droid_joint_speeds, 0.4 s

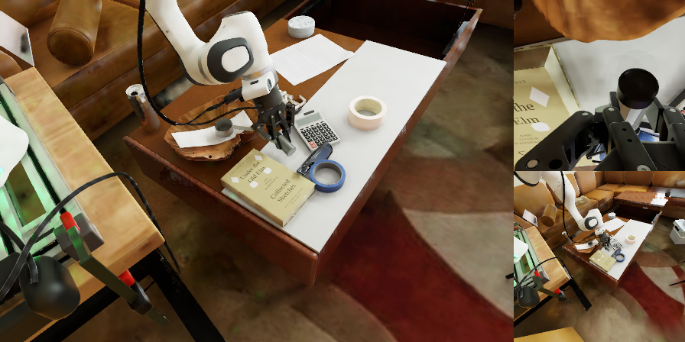R joints 26 85 -29 -92 19 164 94, 558 -136 47, -2 -43 -90, 100 -5 1, 31. Camera 141 -592 699, 36 51 -78, 75 -65 -9

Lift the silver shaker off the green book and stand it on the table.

[-1.26, -0.39, 0.94, -0.10, -0.01, -0.02, -0.90, 1.00]
